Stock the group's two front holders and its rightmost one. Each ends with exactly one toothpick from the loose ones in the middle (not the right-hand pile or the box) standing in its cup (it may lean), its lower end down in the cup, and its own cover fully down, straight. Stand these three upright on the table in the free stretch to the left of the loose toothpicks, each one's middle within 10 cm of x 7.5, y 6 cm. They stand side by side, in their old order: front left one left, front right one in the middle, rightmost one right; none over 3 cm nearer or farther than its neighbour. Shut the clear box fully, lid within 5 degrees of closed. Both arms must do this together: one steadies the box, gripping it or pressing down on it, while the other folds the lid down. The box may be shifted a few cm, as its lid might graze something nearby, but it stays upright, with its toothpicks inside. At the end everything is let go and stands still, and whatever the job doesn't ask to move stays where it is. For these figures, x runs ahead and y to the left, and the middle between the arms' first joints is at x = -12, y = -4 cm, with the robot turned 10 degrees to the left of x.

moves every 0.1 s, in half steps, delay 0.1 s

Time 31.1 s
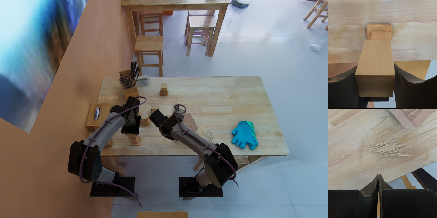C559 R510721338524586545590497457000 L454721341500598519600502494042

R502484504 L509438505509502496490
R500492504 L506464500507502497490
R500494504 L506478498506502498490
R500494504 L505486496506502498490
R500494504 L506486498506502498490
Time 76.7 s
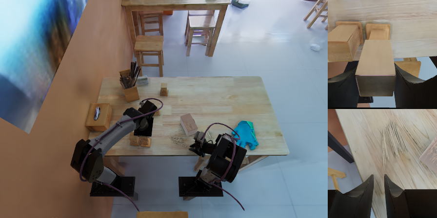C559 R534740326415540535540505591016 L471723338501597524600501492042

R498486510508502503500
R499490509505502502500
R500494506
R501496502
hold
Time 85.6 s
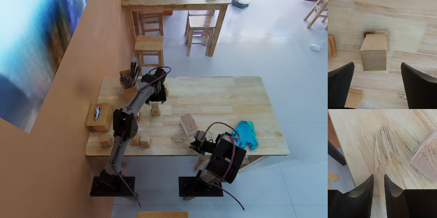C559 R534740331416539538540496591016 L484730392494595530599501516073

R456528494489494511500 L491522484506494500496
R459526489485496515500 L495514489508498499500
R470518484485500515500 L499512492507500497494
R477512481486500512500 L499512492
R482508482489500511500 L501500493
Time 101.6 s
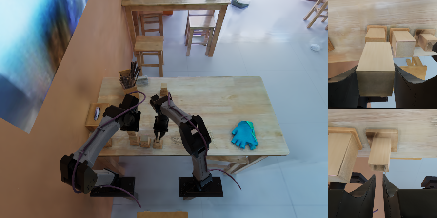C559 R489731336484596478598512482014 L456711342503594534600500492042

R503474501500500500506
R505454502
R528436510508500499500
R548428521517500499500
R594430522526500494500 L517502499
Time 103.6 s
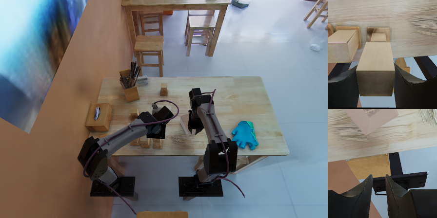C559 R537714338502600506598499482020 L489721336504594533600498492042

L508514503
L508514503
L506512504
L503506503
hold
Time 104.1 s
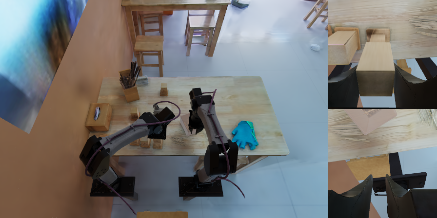C559 R537714339502600506598499482020 L489723336502594533600501492042

hold
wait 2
L502506499498500501490
L500512500497500503490
L500512500
L500512500497500503490
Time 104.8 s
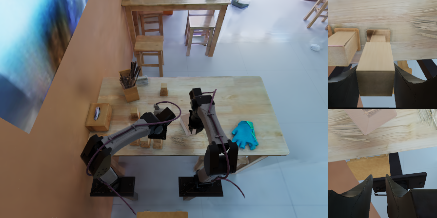C559 R537714339502600506598499482020 L489725336501595532600502492042

L500512500497500503490
L500512500
L500512500497500503490
L499514498495500504490
L499514498495500504490
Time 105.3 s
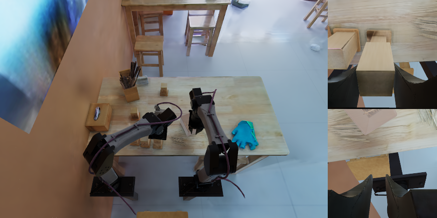C559 R537714339502600506598499482020 L489727336498595531600504492042

L499514498
L499512498495500504490
L498510496
L498514496498500501490
L498512496503500497490
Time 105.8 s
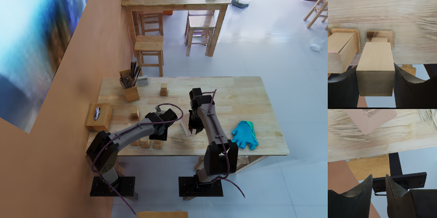C559 R537714339502600506598499482020 L489730336496596529599506492042

L497512497504500494490
L493510494504500494490
L494504496506500493490
L495498498506500493490
L497494499506500493490
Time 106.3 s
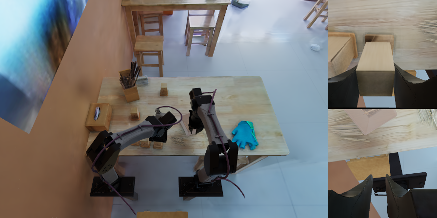C559 R537714339502600506598499482020 L489736336498595530600505492042

L497496499506500493490
L496494500506500493490
L496496500504500494490
L496496502506500493490
L496496502506500493490
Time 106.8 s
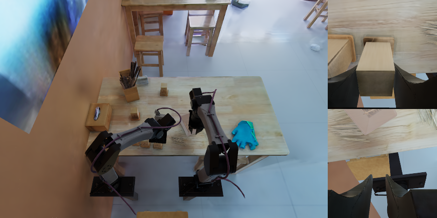C559 R537714339502600506598499482020 L489738336500595532600503492042

L494498500504500494490
L493504499
L493508499
L492512497
L492518497
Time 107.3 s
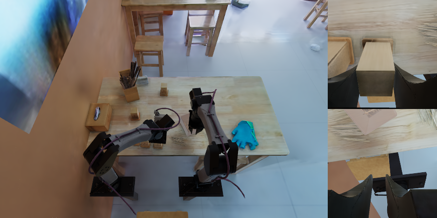C559 R537714339502600506598499482020 L489738336502594534600500492042

L492522497
L500500500500500500490
L500500500
hold
hold
L500500500500500500508
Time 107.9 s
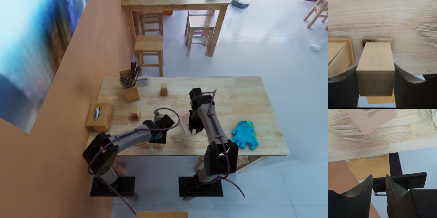C559 R537714339502600506598499482020 L490738336503594535600500492042

hold
hold
hold
hold
L500500500500500500514
L500500500500500500512
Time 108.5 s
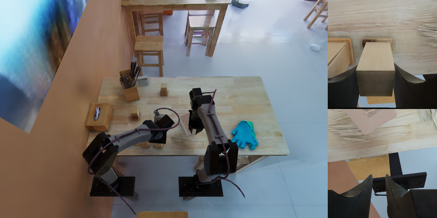C559 R537714339502600506598499482020 L490738336503594535600500492046

L500500500500500500508
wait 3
L501494502
L503488503
L507468506
L511446511
L514412518504500494500
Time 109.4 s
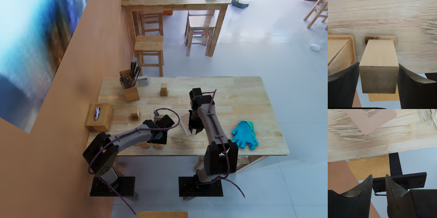C559 R537714339502600506598499482020 L489737336501594533600502492054

L510392520506500493500
L491382519508500492500
L476372521509502490500
L460372523509502490500
L452376526509502490500
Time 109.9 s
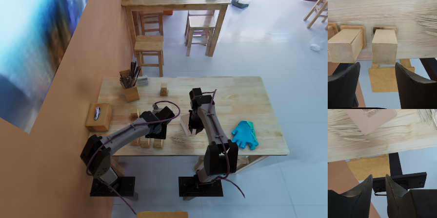C559 R537714339502600506598499482020 L485718337499595532600504493054

L461402521509504490500
L471424514507504491500
L485450506505506491500
L493464505503506492500
L497470503503504492500
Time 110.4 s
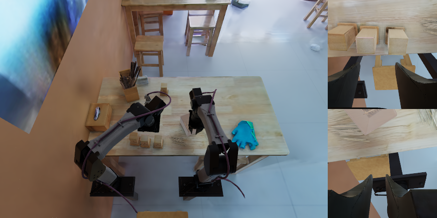C559 R537714339502600506598499482020 L479708339500594534600503493054

L499470503505502491500
L500472504505502491500
L499472503505502491500
L499474503503502492500
L500484500
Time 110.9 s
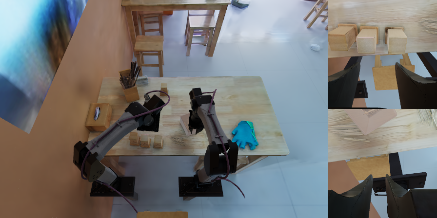C559 R537714339502600506598499482020 L479705340503594535600500492054

L500494500
hold
hold
hold
hold
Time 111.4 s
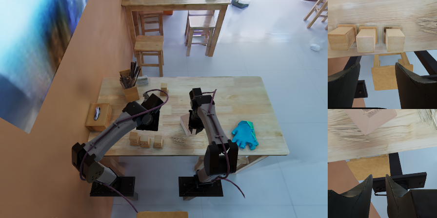C559 R537714339502600506598499482020 L479704340504594535600499491054

hold
hold
hold
hold
hold
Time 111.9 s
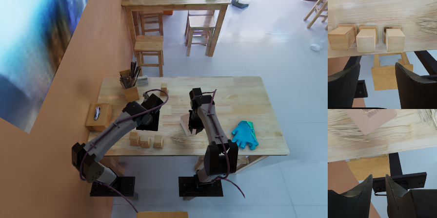C559 R537714339502600506598499482020 L479704340504594535600499491054

hold
hold
hold
hold
hold
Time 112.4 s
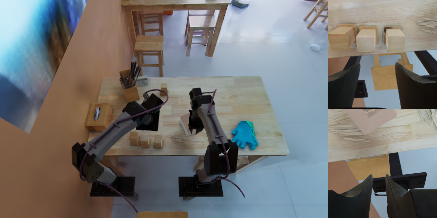C559 R537714339502600506598499482020 L479704340504594535600499491054

done
